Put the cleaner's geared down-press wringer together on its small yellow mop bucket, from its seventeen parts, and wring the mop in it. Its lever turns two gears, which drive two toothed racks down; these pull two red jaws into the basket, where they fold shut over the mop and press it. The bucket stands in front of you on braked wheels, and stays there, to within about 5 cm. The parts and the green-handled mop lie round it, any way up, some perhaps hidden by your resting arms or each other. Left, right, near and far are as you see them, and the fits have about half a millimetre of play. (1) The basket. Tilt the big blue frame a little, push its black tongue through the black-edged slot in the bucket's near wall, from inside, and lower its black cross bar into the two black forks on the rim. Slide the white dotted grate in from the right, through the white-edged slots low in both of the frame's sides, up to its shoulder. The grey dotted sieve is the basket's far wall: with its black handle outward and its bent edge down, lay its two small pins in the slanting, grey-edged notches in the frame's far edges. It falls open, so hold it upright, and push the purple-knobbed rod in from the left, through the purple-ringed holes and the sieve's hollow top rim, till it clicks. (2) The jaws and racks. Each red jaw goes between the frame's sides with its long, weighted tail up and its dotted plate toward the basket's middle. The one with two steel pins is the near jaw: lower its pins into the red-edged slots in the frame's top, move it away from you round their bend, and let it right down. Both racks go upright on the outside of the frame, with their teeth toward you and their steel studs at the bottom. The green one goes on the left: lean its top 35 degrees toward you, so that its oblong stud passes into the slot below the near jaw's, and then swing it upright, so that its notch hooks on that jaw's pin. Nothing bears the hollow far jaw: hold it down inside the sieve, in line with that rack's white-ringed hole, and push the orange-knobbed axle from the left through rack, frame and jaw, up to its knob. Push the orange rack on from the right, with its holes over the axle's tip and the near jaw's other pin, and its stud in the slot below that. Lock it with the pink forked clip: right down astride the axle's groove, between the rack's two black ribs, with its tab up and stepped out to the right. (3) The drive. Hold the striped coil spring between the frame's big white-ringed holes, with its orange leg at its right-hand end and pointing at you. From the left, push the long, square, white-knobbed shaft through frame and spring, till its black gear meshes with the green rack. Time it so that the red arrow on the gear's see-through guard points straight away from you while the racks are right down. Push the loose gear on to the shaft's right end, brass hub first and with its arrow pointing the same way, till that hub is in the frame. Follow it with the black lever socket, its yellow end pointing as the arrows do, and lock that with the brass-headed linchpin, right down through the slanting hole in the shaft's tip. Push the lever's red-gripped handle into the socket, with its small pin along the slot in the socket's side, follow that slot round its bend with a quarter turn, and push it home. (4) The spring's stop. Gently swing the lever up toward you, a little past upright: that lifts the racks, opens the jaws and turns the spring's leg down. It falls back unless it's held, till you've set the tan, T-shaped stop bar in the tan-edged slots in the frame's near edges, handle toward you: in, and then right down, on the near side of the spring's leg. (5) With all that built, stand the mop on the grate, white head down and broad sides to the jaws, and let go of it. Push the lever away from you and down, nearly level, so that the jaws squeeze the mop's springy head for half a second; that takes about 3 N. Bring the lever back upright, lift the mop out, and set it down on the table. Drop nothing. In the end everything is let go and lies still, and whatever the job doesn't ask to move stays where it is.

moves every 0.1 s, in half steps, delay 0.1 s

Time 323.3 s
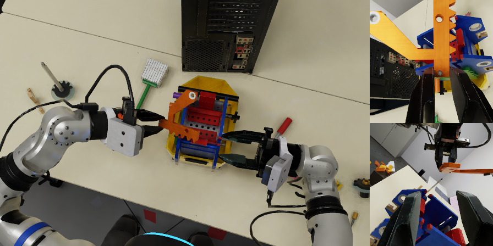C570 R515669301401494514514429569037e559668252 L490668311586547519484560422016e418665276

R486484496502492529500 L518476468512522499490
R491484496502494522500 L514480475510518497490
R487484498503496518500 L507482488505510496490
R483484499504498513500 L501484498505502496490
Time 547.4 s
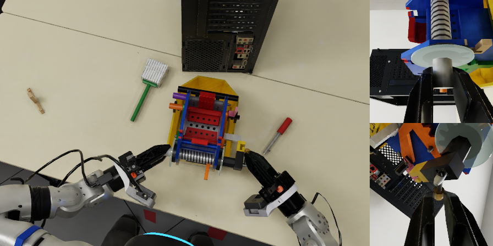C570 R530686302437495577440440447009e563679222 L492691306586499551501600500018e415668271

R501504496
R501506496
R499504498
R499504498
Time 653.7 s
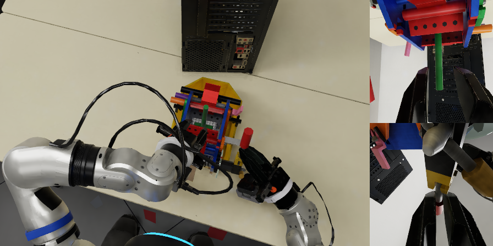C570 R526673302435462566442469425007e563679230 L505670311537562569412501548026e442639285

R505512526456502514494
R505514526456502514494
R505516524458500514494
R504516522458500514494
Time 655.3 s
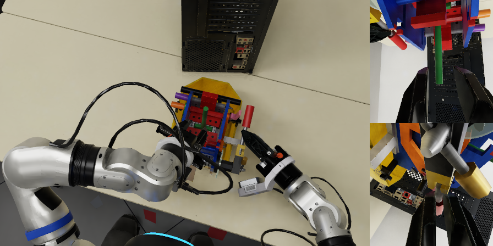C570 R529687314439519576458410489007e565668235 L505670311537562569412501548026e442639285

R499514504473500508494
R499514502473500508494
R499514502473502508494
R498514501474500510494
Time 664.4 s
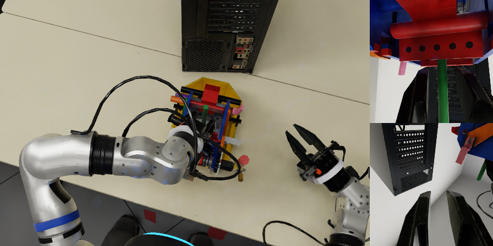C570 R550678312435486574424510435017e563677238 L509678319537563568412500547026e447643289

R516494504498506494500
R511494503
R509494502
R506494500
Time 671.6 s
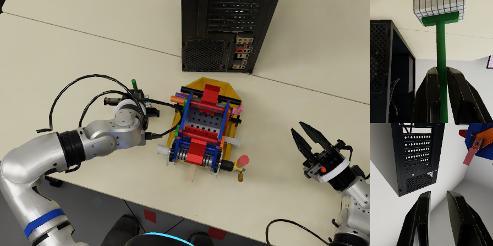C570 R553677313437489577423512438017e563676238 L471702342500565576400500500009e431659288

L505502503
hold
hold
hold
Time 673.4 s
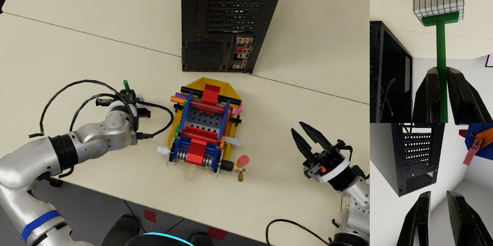C570 R553677313437489577423512438017e563676238 L466704344501562578400501501009e428661286

L488508501
L492510500
L492510500
L494508502
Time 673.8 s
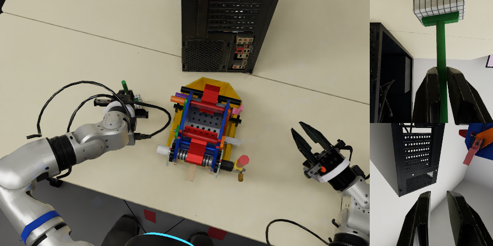C570 R553677313437489577423512438017e563676238 L466705344502562578400501502009e427661285

L496506501
L496504501
L496504501
L498504501
L498504501
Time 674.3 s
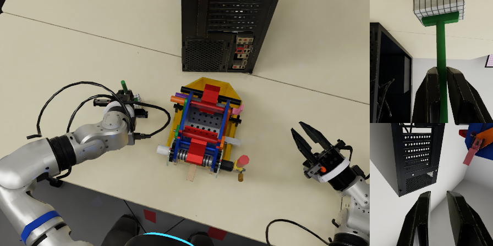C570 R553677313437489577423512438017e563676238 L465706344502562578400501501009e427662285

L498504499
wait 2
L498502499501500502534
L499502498501500502534
L500500500500500500524
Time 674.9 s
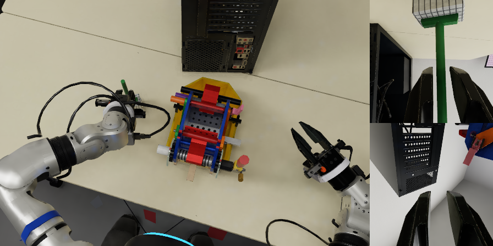C570 R553677313437489577423512438017e563676238 L465706344501562578400500501027e427662285

L502498501502500499506
hold
hold
hold
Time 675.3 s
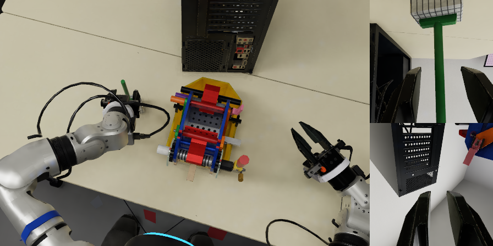C570 R553677313437489577423512438017e563676238 L465706345501562579400500501042e427662285

L501492489
L501484481
L499478475
L499476473
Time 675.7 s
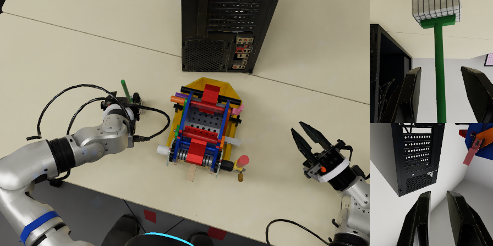C570 R553677313437489577423512438017e563676238 L465705342501562579400499501042e426661284

L492476471
L481478470
L475478470
L477480469
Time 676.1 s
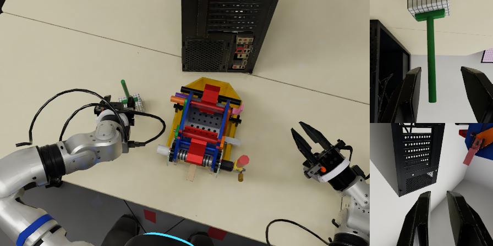C570 R553677313437489577423512438017e563676238 L462700338500561580400499501042e423658281

L479480469
L479480469
L470486473
L463492479
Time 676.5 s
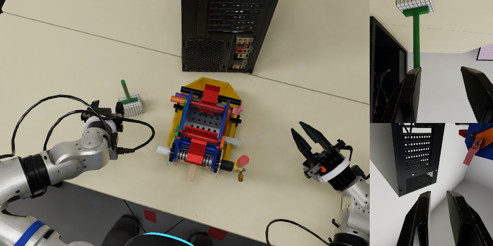C570 R553677313437489577423512438017e563676238 L457696333500560580400499500042e419655274

L462496484
L476502488
L481504491494502500500
L481504491
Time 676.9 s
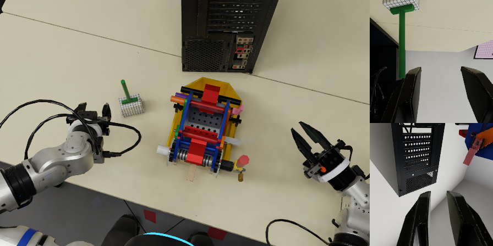C570 R553677313437489577423512438017e563676238 L451694331501560580400499502042e416652268

L475502493
L479502493
L479502493
L479504493
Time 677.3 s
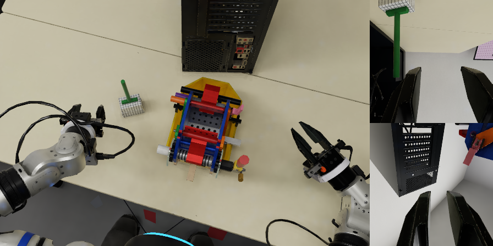C570 R553677313437489577423512438017e563676238 L448693330502561579400499502042e415651265

L479504493
L482506495
L486508496
L491508496
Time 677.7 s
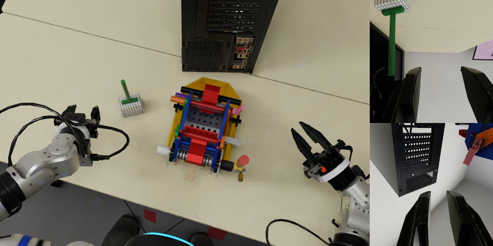C570 R553677313437489577423512438017e563676238 L446693329502561579400500503042e414650262

L491508496
L491508496
L493508498
L495506497
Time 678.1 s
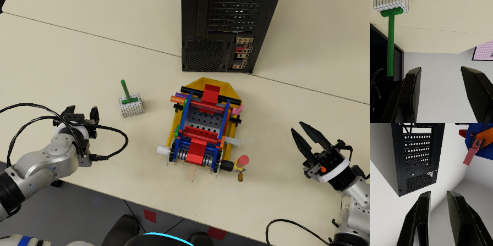C570 R553677313437489577423512438017e563676238 L445693329502561579400500502042e414650262

L496504499
hold
hold
hold
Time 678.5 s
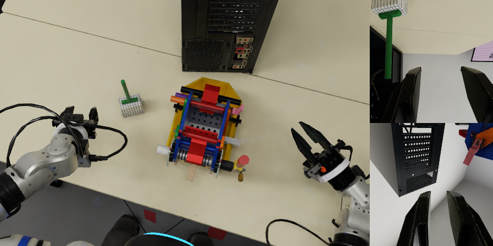C570 R553677313437489577423512438017e563676238 L445694329501562578400500502042e414650262

hold
hold
hold
hold
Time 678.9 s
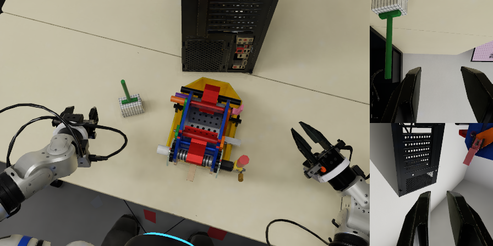C570 R553677313437489577423512438017e563676238 L445694329501562578400500502042e414650262

hold
hold
hold
hold
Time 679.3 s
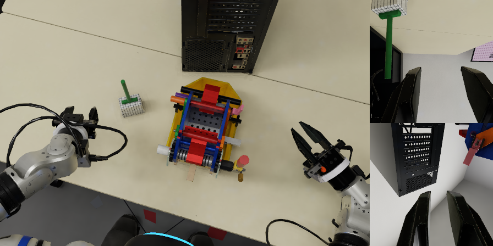C570 R553677313437489577423512438017e563676238 L445694329501562578400500502042e414650262

hold
hold
hold
hold
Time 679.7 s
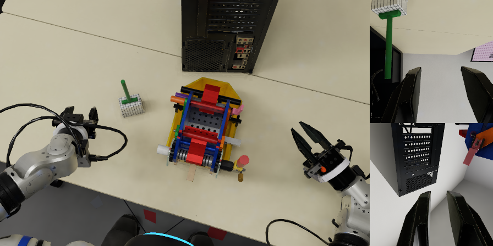C570 R553677313437489577423512438017e563676238 L445694329501562578400500502042e414650262

done
